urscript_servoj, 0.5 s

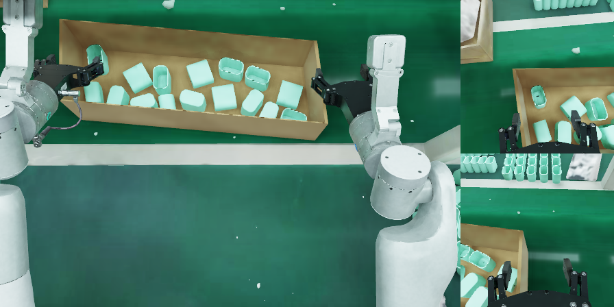R joints 13 6 -4 -99 9 56 0, 585 -210 156, 82 7 -56, 8 -100 0, 71. L joints -28 14 6 -86 -21 68 3, 613 247 164, 70 -8 -71, -8 -100 3, 71. Camera 300 -7 856, 21 -1 -98, -2 -100 1
servoj([0.2351, 0.1090, -0.0728, -1.7308, 0.1542, 0.9779, -0.0082]) # right
rq_move(0) # right
servoj([-0.4974, 0.2529, 0.1027, -1.5052, -0.3709, 1.1873, 0.0496]) # left
rq_move(0) # left

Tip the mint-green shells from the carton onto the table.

servoj([0.5250, 0.2219, -0.2791, -1.5218, 0.7966, 1.1898, -0.5316]) # right
servoj([-0.7476, 0.3533, 0.3003, -1.1947, -0.7871, 1.1900, 0.3476]) # left
